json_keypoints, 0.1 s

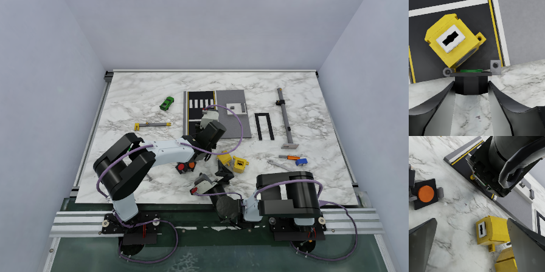R 180 12 79, 93 37 -3, 32 -75 58, 85. L 331 23 47, 78 -11 -62, -14 -99 1, 38. Camera -108 40 840, 49 -1 -87, -1 -100 0
{"right": {"points": [68.5, -32.3, 83.4, 163.4, 51.1, 48.9, 196.7, -27.6, 109.9]}, "left": {"points": [237.8, 36.4, 121.5, 326.9, -5.6, 47.1, 334.9, 51.4, 46.7]}}

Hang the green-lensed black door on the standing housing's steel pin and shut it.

{"right": {"points": [68.5, -32.2, 83.4, 163.3, 51.5, 48.9, 196.8, -27.9, 110.1]}, "left": {"points": [240.4, 36.8, 117.3, 332.0, 12.7, 43.0, 334.9, 32.5, 42.8]}}
